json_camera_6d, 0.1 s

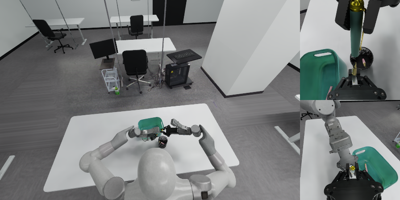R 98 246 975, -89 10 44, 20 -79 58, 13. L 55 317 1086, 69 27 67, 16 85 -50, 10. Camera 1202, -1 -68 -73
{"right": {"position": [0.098, 0.246, 0.975], "rotation": [-0.402, -0.610, -0.682, 0.201, -0.786, 0.585], "gripper": 0.013}, "left": {"position": [0.055, 0.317, 1.086], "rotation": [0.705, -0.458, -0.542, 0.164, 0.848, -0.504], "gripper": 0.010}}

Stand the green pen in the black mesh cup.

{"right": {"position": [0.098, 0.215, 0.989], "rotation": [-0.486, -0.585, -0.649, 0.247, -0.804, 0.541], "gripper": 0.000}, "left": {"position": [0.056, 0.311, 1.095], "rotation": [0.643, -0.547, -0.536, 0.261, 0.814, -0.519], "gripper": 0.000}}
